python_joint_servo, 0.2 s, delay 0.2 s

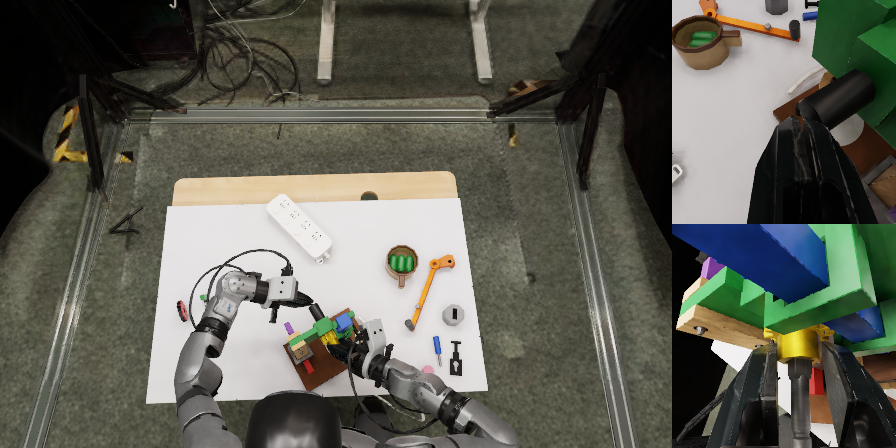R joints -14 -57 48 -23 89 9 -1, 215 -39 163, 47 75 -46, 35 -64 -69, 24. L joints -57 35 -49 47 -27 -12 -71, 309 19 165, -10 -86 -50, -99 11 0, 2. Camera 65 -42 1196, 38 0 -92, -3 -100 -1
right.servo_j([-0.248, -0.996, 0.834, -0.406, 1.550, 0.152, -0.020])
right.gripper.move(0.024)
left.servo_j([-1.002, 0.604, -0.861, 0.822, -0.476, -0.211, -1.233])
left.gripper.move(0.002)

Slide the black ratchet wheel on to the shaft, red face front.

right.servo_j([-0.115, -1.189, 0.769, -0.491, 1.536, 0.074, 0.110])
right.gripper.move(0.037)
left.servo_j([-0.934, 0.756, -0.824, 0.681, -0.528, -0.027, -1.136])
left.gripper.move(0.001)
